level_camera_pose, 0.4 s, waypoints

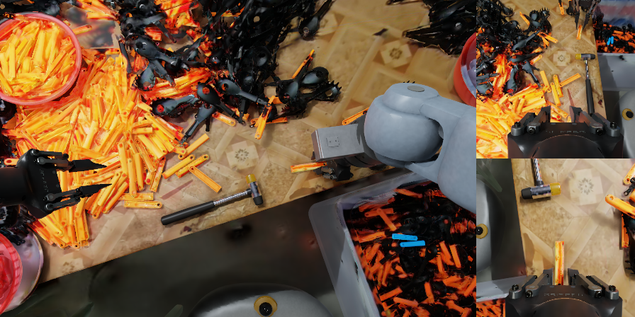R 157 719 109, -17 99 -2, -15 -1 99, 22. L -217 564 67, 54 82 19, 33 0 -94, 29. Camera 736, 0 99 17, 100 0 0
R539680277483599498485499599022 L446641267554582519533500406029

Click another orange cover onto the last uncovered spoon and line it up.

R539681277483599498485499599000 L446641267554582519533500406030
